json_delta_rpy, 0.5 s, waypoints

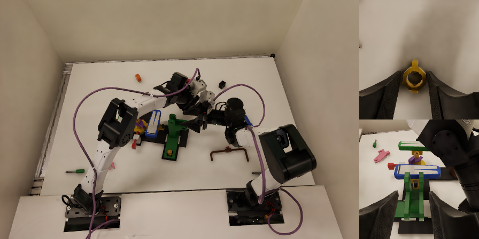R 288 -53 175, 21 98 -1, 98 -21 0, 46. L 453 -88 19, 35 -61 -72, -88 -47 -3, 40. Camera -169 -24 945, 51 -1 -86, -4 -100 -1

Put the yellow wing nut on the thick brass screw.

{"right": {"position": {"x": -0.2, "y": 0.0, "z": 0.1}}, "left": {"position": {"x": -1.8, "y": -0.3, "z": -1.1}, "rotation": {"roll": 0.0, "pitch": -0.1, "yaw": 0.1}, "grip": 0.21}}
